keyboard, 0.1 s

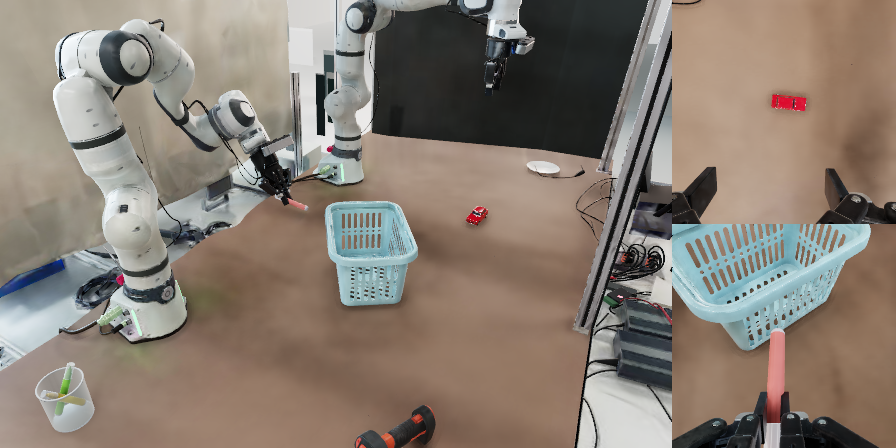R -150 655 1276, 47 81 -34, -54 -4 -84, 14. L 510 399 1537, 1 100 -2, -52 -1 -85, 88. Camera 857, 0 50 86, 100 0 0

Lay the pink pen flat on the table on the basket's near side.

R> a3 f9 w11 q1 l1 x14
